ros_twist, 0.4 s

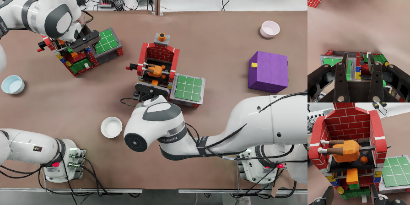R 243 34 310, 72 -15 -67, -24 -97 -4, 67. L 444 337 321, 0 0 -100, -56 83 0, 41. Camera -68 31 1063, 32 0 -95, 1 -100 0

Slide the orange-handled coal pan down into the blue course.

right_twist: {linear: {x: 0.052, y: -0.010, z: -0.058}, angular: {x: -0.04, y: -0.02, z: 0.04}}
right_gripper: {position: 0.067}
left_twist: {linear: {x: 0.000, y: 0.000, z: 0.000}, angular: {x: 0.00, y: 0.00, z: 0.00}}
left_gripper: {position: 0.041}
